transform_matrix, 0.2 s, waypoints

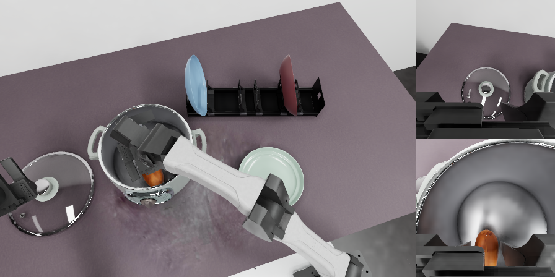R 405 89 70, 35 25 -90, 22 -96 -18, 71. L 401 388 170, 66 14 -74, 21 -98 0, 74. Camera 140 -1 776, 40 -13 -91, -30 -95 0
right matrix: 0.911 0.216 0.352 0.405 0.132 -0.960 0.248 0.089 0.392 -0.180 -0.902 0.070; gripper: 0.071
left matrix: 0.720 0.208 0.662 0.401 0.153 -0.978 0.141 0.388 0.677 0.000 -0.736 0.170; gripper: 0.074

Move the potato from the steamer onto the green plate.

right matrix: 0.911 0.215 0.351 0.405 0.134 -0.961 0.241 0.089 0.389 -0.173 -0.905 0.067; gripper: 0.072
left matrix: 0.720 0.208 0.662 0.402 0.153 -0.978 0.141 0.388 0.677 0.000 -0.736 0.170
